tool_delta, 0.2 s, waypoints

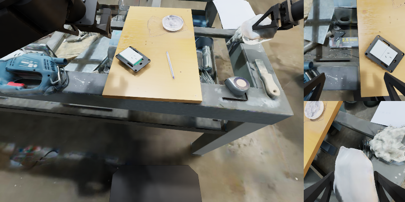R 410 302 495, -50 77 39, 85 35 40, 68. L -176 247 375, 5 91 42, 99 0 -12, 99. Base. Camera 389, 0 87 50, 100 0 0

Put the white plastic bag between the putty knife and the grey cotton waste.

R487525491499501502490 L500500500500500500500 B500500500
